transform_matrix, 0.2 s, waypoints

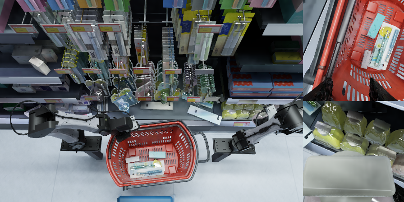R 170 -586 373, 55 27 -79, 39 -92 -4, 73. L 58 157 439, 12 -32 -94, -91 -41 2, 41. Camera -254 -5 1607, 39 3 -92, 2 -100 -2
right matrix: 0.738 0.394 0.547 0.170 0.288 -0.918 0.273 -0.586 0.610 -0.044 -0.791 0.373; gripper: 0.073
left matrix: 0.394 -0.911 0.124 0.058 -0.854 -0.413 -0.317 0.157 0.340 0.019 -0.940 0.439; gripper: 0.041

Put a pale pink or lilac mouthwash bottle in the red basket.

right matrix: 0.743 0.553 0.377 0.165 0.421 -0.824 0.378 -0.493 0.519 -0.122 -0.846 0.404; gripper: 0.063
left matrix: 0.435 -0.888 0.151 0.083 -0.831 -0.460 -0.312 0.208 0.346 0.010 -0.938 0.511; gripper: 0.043
